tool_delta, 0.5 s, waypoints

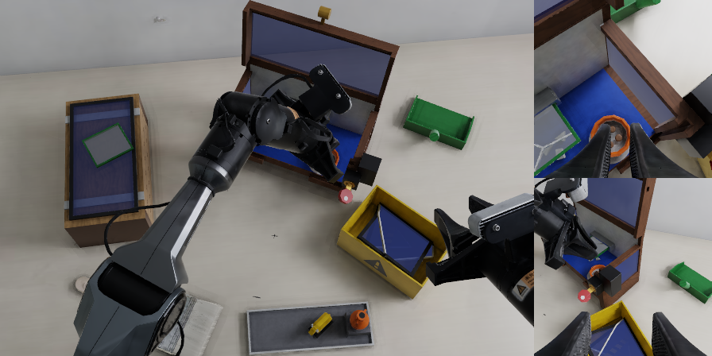R 234 676 289, -32 48 82, 93 1 36, 41. L 94 811 469, 54 79 30, 49 0 -87, 14. Camera 950, 0 89 45, 100 0 0

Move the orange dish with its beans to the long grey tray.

R500500500500500500501 L472510530486504519499
